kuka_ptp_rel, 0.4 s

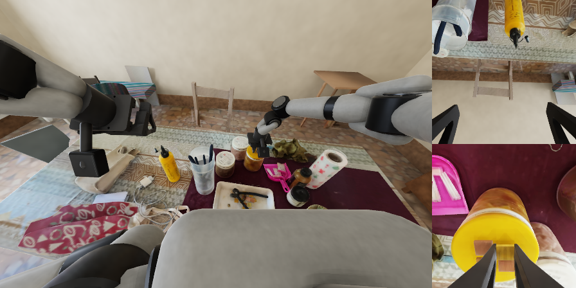R joints -68 27 -80 -64 -45 -50 -45, 508 -134 140, 0 0 -100, 3 100 0, 17. L joints 59 89 124 -126 35 -71 -99, 314 254 443, 55 -5 -84, 5 100 -3, 89. Torso joints 710. Base. Camera 63 59 649, 69 0 -72, 1 -100 0

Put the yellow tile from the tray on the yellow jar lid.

R: PTP_REL {A1 0.00, A2 -0.05, A3 0.01, A4 0.00, A5 0.00, A6 0.00, A7 0.14}
R: GRIP(31.8)
